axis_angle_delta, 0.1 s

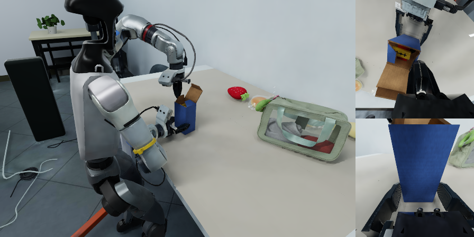R 279 8 43, 97 25 -5, 25 -97 1, 67. L 280 46 143, 2 -4 -100, -55 83 -4, 0. Camera -60 -638 483, 38 77 -50, 90 -45 0

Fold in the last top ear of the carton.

right position: 0.0 0.0 0.0; gripper: 6.0
left position: 0.5 -1.5 -0.2; rotation: -0.73 -0.37 0.58 1.5
